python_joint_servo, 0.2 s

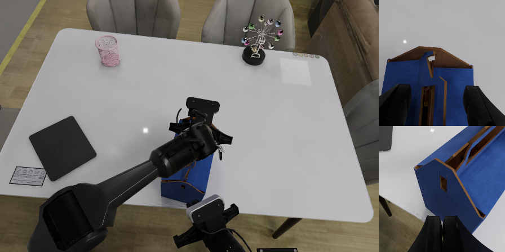R joints 87 73 -41 -66 46 103, 154 -16 172, 69 41 -60, 50 -87 -1, 0. L joints -53 112 -102 29 60 -55, 361 -30 197, 59 -13 -80, -19 -98 2, 49. Camera 6 47 814, 51 -6 -86, 3 -100 9
right.servo_j([1.524, 1.266, -0.708, -1.145, 0.799, 1.802])
right.gripper.move(0.000)
left.servo_j([-0.923, 1.961, -1.775, 0.500, 1.039, -0.958])
left.gripper.move(0.049)

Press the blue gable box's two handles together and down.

right.servo_j([1.525, 1.269, -0.713, -1.157, 0.811, 1.808])
left.servo_j([-0.924, 1.952, -1.772, 0.528, 1.038, -0.961])
